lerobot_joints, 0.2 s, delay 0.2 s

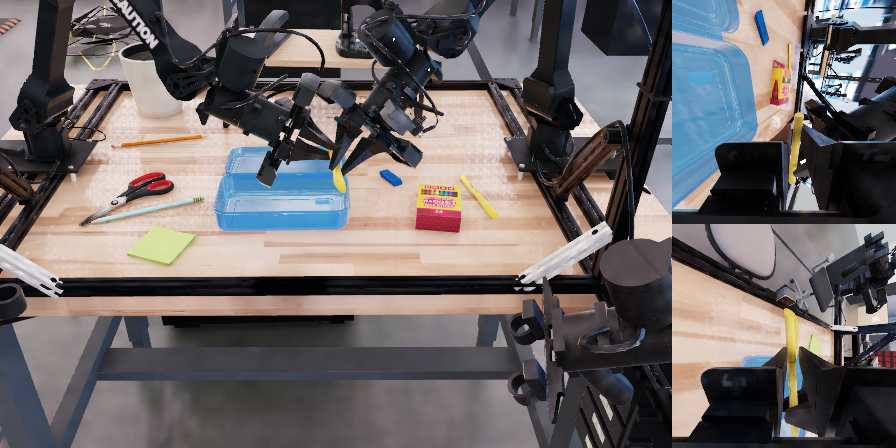R joints 31 96 57 -3 -6 -72, -240 -74 130, -46 59 -67, -7 72 69, 12. L joints -23 114 65 24 -15 -103, -181 -60 123, -11 -90 -42, 5 -43 90, 8. Camera -1076 -57 586, 83 -1 -55, -1 -100 0
{"right_j1.pos": 30.5, "right_j2.pos": 95.5, "right_j3.pos": 57.0, "right_j4.pos": -3.0, "right_j5.pos": -5.8, "right_j6.pos": -72.2, "right_grip.pos": 15, "left_j1.pos": -23.1, "left_j2.pos": 114.4, "left_j3.pos": 65.4, "left_j4.pos": 23.7, "left_j5.pos": -15.2, "left_j6.pos": -102.6, "left_grip.pos": 10}

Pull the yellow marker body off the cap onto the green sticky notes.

{"right_j1.pos": 36.0, "right_j2.pos": 98.0, "right_j3.pos": 59.6, "right_j4.pos": -2.7, "right_j5.pos": -2.9, "right_j6.pos": -69.0, "right_grip.pos": 0, "left_j1.pos": -18.8, "left_j2.pos": 112.2, "left_j3.pos": 61.4, "left_j4.pos": 25.6, "left_j5.pos": -12.8, "left_j6.pos": -101.1, "left_grip.pos": 0}
